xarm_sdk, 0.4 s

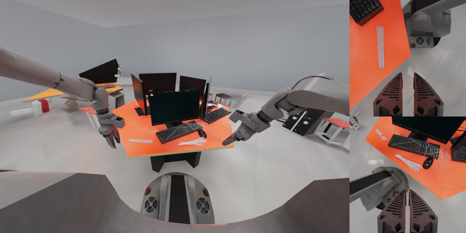R 188 -275 159, 27 30 -91, 74 -67 0, 10. L 222 414 97, 0 0 -100, -100 6 0, 39. Base. Camera -241 25 587, 86 0 -50, 1 -100 1
right.set_servo_cartesian([187.8, -274.7, 158.6, -179.9, -24.2, 48.0])
right.set_gripper_position(73)
left.set_servo_cartesian([222.3, 413.7, 97.2, 179.8, 0.2, -93.4])
left.set_gripper_position(279)
base.move(0.0, 0.0, 0.0)

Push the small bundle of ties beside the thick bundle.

right.set_servo_cartesian([187.7, -274.7, 158.7, -179.9, -24.2, 47.9])
right.set_gripper_position(80)
left.set_servo_cartesian([222.4, 413.5, 97.5, 179.8, 0.2, -93.5])
left.set_gripper_position(288)
base.move(20.2, -3.7, 0.0)
